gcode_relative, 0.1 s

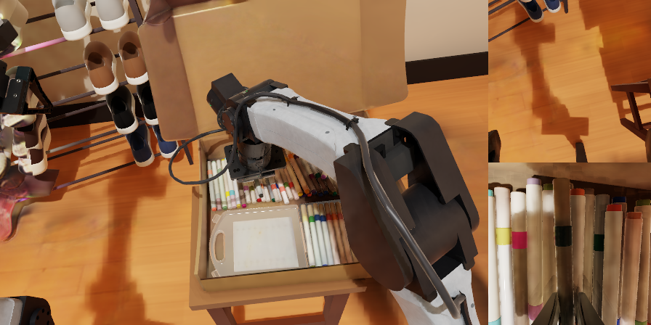R 369 25 37, 26 11 -96, 39 -92 0, 14. L 279 361 279, 47 3 -88, 4 -100 -1, 98. Camera -35 -98 589, 60 21 -77, 20 -97 -11

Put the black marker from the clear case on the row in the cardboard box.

T1 G91 G1 X0.0 Y0.0 Z0.0 A0.0 B0.0 C0.0 S24.6
